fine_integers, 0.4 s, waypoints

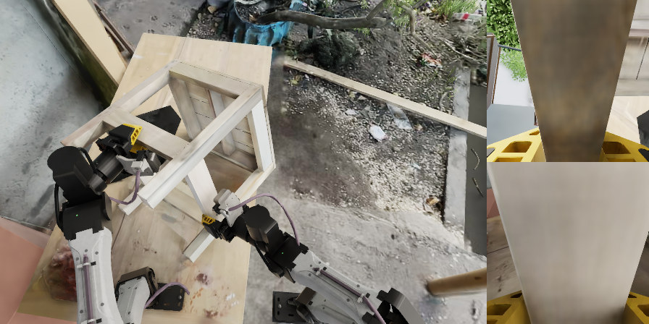R 205 58 189, 49 82 -30, 85 -52 -4, 52. L 313 233 365, 91 -40 -10, -18 -17 -97, 23. Camera -81 -38 944, 50 3 -86, 8 -100 1
20521,5804,18852,-18745,-10184,-13523,5194,31280,23281,36493,-12583,15068,-15942,2260

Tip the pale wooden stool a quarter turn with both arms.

21599,5089,24146,-17868,-10434,-14206,1146,32770,26277,38286,-15210,12959,-16531,0
